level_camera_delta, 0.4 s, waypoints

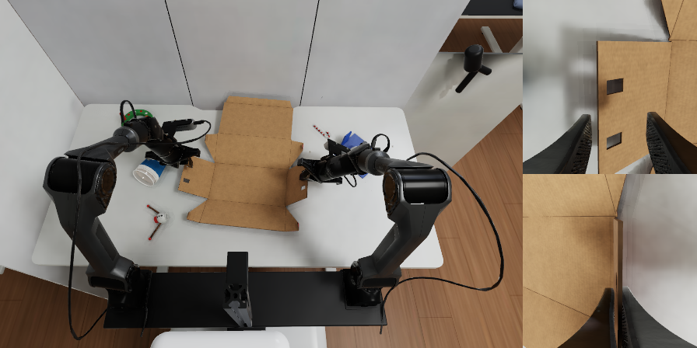R 143 860 457, -56 81 19, 81 58 -9, 2. L -232 846 494, 23 97 12, 97 -22 -7, 38. Camera 933, 1 88 48, 100 -1 0

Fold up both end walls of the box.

R503499505503501498498 L498513491502500496502
